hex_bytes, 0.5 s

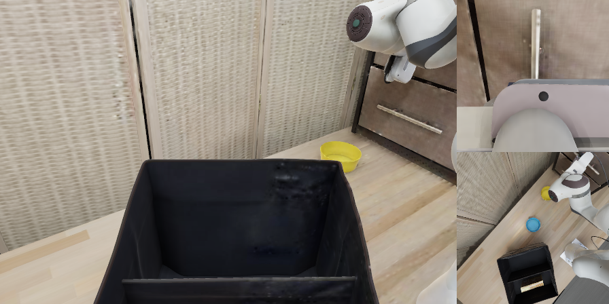R 504 220 868, 82 26 51, 22 -97 14, 46. Camera 566, 0 52 85, 100 0 0

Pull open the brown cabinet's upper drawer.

7F78047ED8057F47FDA9B
